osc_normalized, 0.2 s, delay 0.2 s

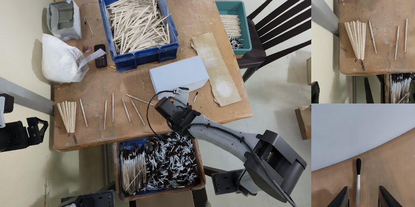R 352 -117 31, 58 -18 -79, -26 -97 3, 32. L 276 359 294, 45 -1 -89, 0 -100 1, 98. Camera 150 12 760, 29 -4 -96, -15 -99 0

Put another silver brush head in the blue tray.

[0.000, 0.000, -0.005, 0.000, 0.004, 0.001, 0.34, 0.000, 0.000, 0.000, 0.000, 0.000, 0.000, -1.00]
